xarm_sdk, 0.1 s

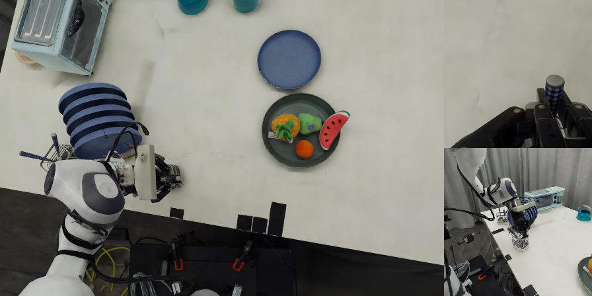R 432 62 131, 0 -50 -87, -100 -8 5, 15. Camera 421 -205 926, 13 15 -98, -2 -99 -15
arm.set_servo_cartesian([432.4, 61.8, 130.8, 176.8, -29.9, -84.0])
arm.set_gripper_position(140)

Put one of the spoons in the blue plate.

arm.set_servo_cartesian([430.4, 46.5, 151.8, 176.8, -30.0, -84.0])
arm.set_gripper_position(4)
